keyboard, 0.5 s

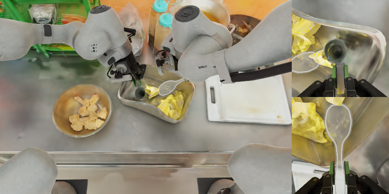R 175 753 482, 17 99 3, -20 0 98, 22. L -29 786 468, 32 92 -25, -94 34 3, 16. Camera 855, 1 89 46, 100 -1 0

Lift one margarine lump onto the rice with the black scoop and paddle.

R> x22 L> d1 w1 x16
